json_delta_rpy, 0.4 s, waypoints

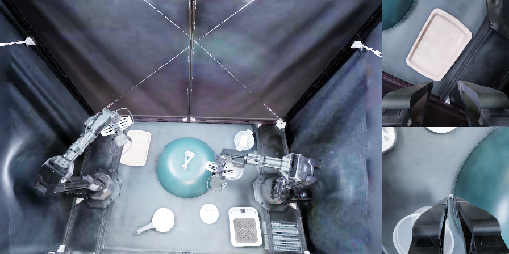R 39 -156 109, -30 4 -95, 34 94 -7, 6. L 244 350 207, 2 0 -100, -48 88 -1, 36. Camera -213 4 1236, 44 -1 -90, 2 -100 2

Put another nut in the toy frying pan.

{"right": {"position": {"x": -105.1, "y": 132.3, "z": -1.5}, "rotation": {"roll": 3.4, "pitch": 0.9, "yaw": -27.6}, "grip": 0.01}, "left": {"position": {"x": 0.2, "y": 0.2, "z": 0.1}}}
